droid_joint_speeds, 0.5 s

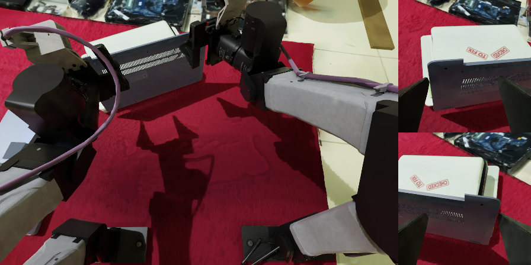R joints 17 98 57 33 -22 5, 461 -7 201, 77 63 -13, 62 -78 -13, 87. L joints -9 58 28 24 -22 -11, 356 218 213, 97 22 -10, 23 -96 15, 87. Camera 45 -4 555, 42 -1 -91, -1 -100 1

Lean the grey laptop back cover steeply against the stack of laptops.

[-0.01, 0.03, 0.00, 0.05, 0.02, -0.01, 0.00, 0.02, 0.01, -0.01, 0.03, 0.02, 0.01, 0.00]
